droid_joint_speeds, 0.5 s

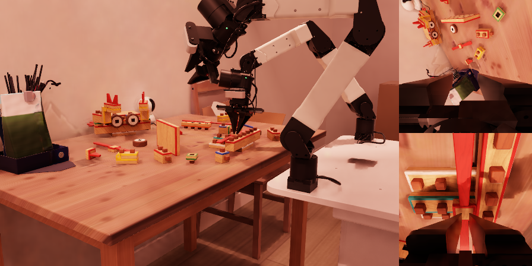R joints 34 125 98 -53 -16 -59, 356 -8 60, -3 33 -94, -100 -8 1, 10. L joints 12 58 59 -42 16 -56, 311 317 271, 75 -11 -65, -54 44 -71, 41. Camera -296 1139 334, 56 -80 -21, -82 -58 0

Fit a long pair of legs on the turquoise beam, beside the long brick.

[-0.04, -0.09, 0.13, -0.13, -0.03, 0.03, 0.90, 0.00, 0.00, 0.00, 0.00, 0.00, 0.00, 0.54]
